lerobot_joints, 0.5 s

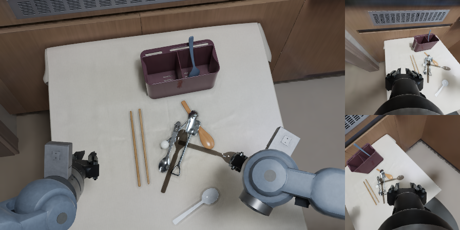R joints -36 49 -41 109 113 17 74, 336 -142 114, 28 -5 -96, -62 -77 -14, 48. L joints 9 -29 72 -110 -91 5 -40, 412 208 140, 53 -14 -84, -21 -98 2, 22. Camera 106 60 1154, 34 -5 -94, -14 -99 0
{"right_j1.pos": -35.6, "right_j2.pos": 48.5, "right_j3.pos": -41.1, "right_j4.pos": 109.1, "right_j5.pos": 113.4, "right_j6.pos": 17.5, "right_j7.pos": 74.5, "right_grip.pos": 46, "left_j1.pos": 9.4, "left_j2.pos": -28.8, "left_j3.pos": 72.2, "left_j4.pos": -109.6, "left_j5.pos": -91.4, "left_j6.pos": 5.4, "left_j7.pos": -39.8, "left_grip.pos": 21}

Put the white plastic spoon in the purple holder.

{"right_j1.pos": -38.7, "right_j2.pos": 66.1, "right_j3.pos": -33.9, "right_j4.pos": 90.3, "right_j5.pos": 124.7, "right_j6.pos": 29.1, "right_j7.pos": 78.0, "right_grip.pos": 47, "left_j1.pos": 16.7, "left_j2.pos": -15.8, "left_j3.pos": 75.3, "left_j4.pos": -110.7, "left_j5.pos": -69.9, "left_j6.pos": -14.5, "left_j7.pos": -28.5, "left_grip.pos": 21}
